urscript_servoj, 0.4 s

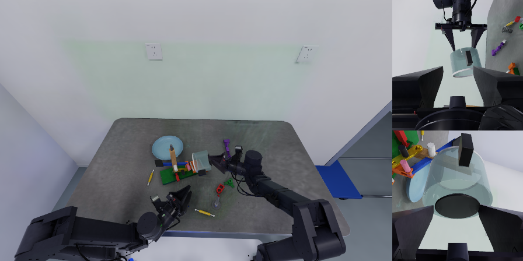R joints 10 86 41 27 -52 56, 354 -104 223, 43 89 -14, -21 24 95, 60. L joints -73 77 18 66 -35 -89, 202 -4 230, 79 -61 7, 1 -11 -99, 44. Camera -75 -39 849, 70 1 -71, 2 -100 0
servoj([0.1659, 1.5005, 0.7213, 0.4682, -0.9097, 0.9795]) # right
rq_move(81) # right
servoj([-1.2816, 1.3376, 0.3117, 1.1589, -0.6036, -1.5578]) # left
rq_move(126) # left

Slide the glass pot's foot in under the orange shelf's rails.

servoj([0.1796, 1.4742, 0.6279, 0.6759, -0.9408, 1.1360]) # right
rq_move(202) # right
rq_move(129) # left
